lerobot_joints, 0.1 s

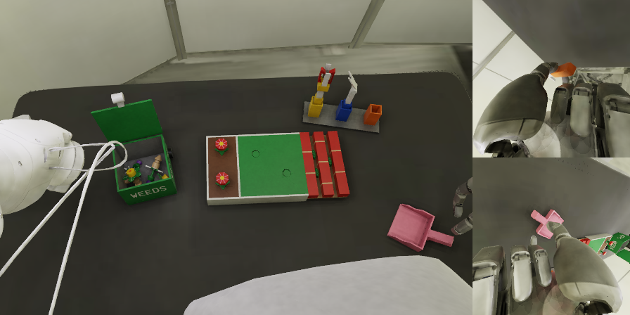R joints 143 -49 -93 105 -42 4 -14, 359 -378 82, -33 17 -93, -76 54 37, 37, tips -52 -67 199, -48 -112 199, -28 -73 100, -8 -77 94, 10 -85 84. L joints 121 -21 -93 79 40 -42 -22, 541 477 120, 42 7 -90, -19 98 -1, 16, tips -46 80 192, -46 105 190, -28 77 99, -7 79 94, 11 86 83. Camera 174 71 766, 45 -2 -89, -4 -100 0
{"right_j1.pos": 143.3, "right_j2.pos": -49.2, "right_j3.pos": -93.1, "right_j4.pos": 104.6, "right_j5.pos": -42.3, "right_j6.pos": 4.0, "right_j7.pos": -13.8, "right_grip.pos": 39, "right_thumb_x.pos": -51.7, "right_thumb_y.pos": -67.3, "right_thumb_z.pos": 198.7, "right_index_x.pos": -48.1, "right_index_y.pos": -112.1, "right_index_z.pos": 198.6, "right_middle_x.pos": -28.3, "right_middle_y.pos": -73.3, "right_middle_z.pos": 99.7, "right_ring_x.pos": -8.3, "right_ring_y.pos": -77.2, "right_ring_z.pos": 94.0, "right_little_x.pos": 10.2, "right_little_y.pos": -84.5, "right_little_z.pos": 83.9, "left_j1.pos": 121.5, "left_j2.pos": -20.9, "left_j3.pos": -93.4, "left_j4.pos": 78.6, "left_j5.pos": 40.2, "left_j6.pos": -42.5, "left_j7.pos": -21.9, "left_grip.pos": 17, "left_thumb_x.pos": -46.3, "left_thumb_y.pos": 80.3, "left_thumb_z.pos": 191.6, "left_index_x.pos": -45.8, "left_index_y.pos": 105.2, "left_index_z.pos": 190.2, "left_middle_x.pos": -28.2, "left_middle_y.pos": 76.7, "left_middle_z.pos": 99.2, "left_ring_x.pos": -7.5, "left_ring_y.pos": 79.2, "left_ring_z.pos": 93.9, "left_little_x.pos": 11.1, "left_little_y.pos": 85.5, "left_little_z.pos": 83.4}

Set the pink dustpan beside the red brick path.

{"right_j1.pos": 142.1, "right_j2.pos": -49.2, "right_j3.pos": -92.8, "right_j4.pos": 104.4, "right_j5.pos": -42.4, "right_j6.pos": 3.2, "right_j7.pos": -13.8, "right_grip.pos": 42, "right_thumb_x.pos": -51.7, "right_thumb_y.pos": -67.4, "right_thumb_z.pos": 198.7, "right_index_x.pos": -47.8, "right_index_y.pos": -111.3, "right_index_z.pos": 198.4, "right_middle_x.pos": -28.3, "right_middle_y.pos": -73.3, "right_middle_z.pos": 99.7, "right_ring_x.pos": -8.3, "right_ring_y.pos": -77.2, "right_ring_z.pos": 94.0, "right_little_x.pos": 10.2, "right_little_y.pos": -84.6, "right_little_z.pos": 83.9, "left_j1.pos": 121.5, "left_j2.pos": -20.9, "left_j3.pos": -93.4, "left_j4.pos": 78.6, "left_j5.pos": 40.2, "left_j6.pos": -42.5, "left_j7.pos": -21.9, "left_grip.pos": 0, "left_thumb_x.pos": -46.5, "left_thumb_y.pos": 80.1, "left_thumb_z.pos": 191.8, "left_index_x.pos": -45.9, "left_index_y.pos": 105.3, "left_index_z.pos": 190.2, "left_middle_x.pos": -28.2, "left_middle_y.pos": 76.7, "left_middle_z.pos": 99.2, "left_ring_x.pos": -7.5, "left_ring_y.pos": 79.2, "left_ring_z.pos": 93.9, "left_little_x.pos": 11.1, "left_little_y.pos": 85.5, "left_little_z.pos": 83.4}
